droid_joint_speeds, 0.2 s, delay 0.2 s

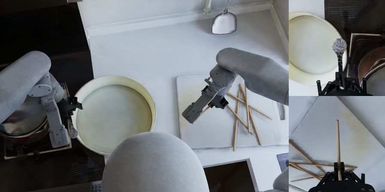R joints 109 55 -124 -105 8 8 68, 392 -250 116, 3 -1 -100, 79 62 2, 5. L joints -121 47 127 -100 -5 -40 -62, 400 204 192, 2 -11 -99, -10 99 -11, 7. Camera -37 40 1196, 41 -6 -91, -15 -99 0

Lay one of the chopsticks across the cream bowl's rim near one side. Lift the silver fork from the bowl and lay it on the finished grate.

[-0.05, -0.29, 0.16, -0.14, 0.24, 0.58, -0.08, 1.00, -0.19, 0.59, 0.10, -0.10, 0.01, -0.18, -0.07, 1.00]
